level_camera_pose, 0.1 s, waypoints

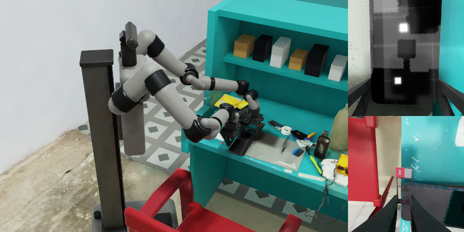R 260 1197 1523, 1 100 0, 49 0 87, 15. L 369 1217 1629, -14 96 -23, -85 0 53, 78. Base. Camera 1248, 0 56 83, 100 0 0
R565799631501600500549500587015 L592804657486596477415500553078 B500500500

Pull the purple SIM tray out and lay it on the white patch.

R559800637501600500547500588011 L592804658486596478415500553038
